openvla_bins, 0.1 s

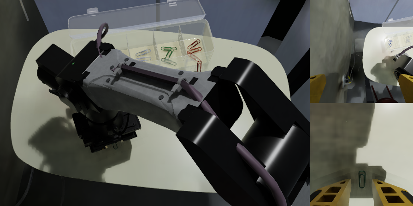R -79 68 713, 2 44 90, 93 -33 14, 26. L -272 -102 449, -2 -12 99, 100 1 2, 94. Camera 704, 2 -37 -93

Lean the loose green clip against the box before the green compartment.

128 129 130 127 129 128 70 128 128 128 128 128 128 255
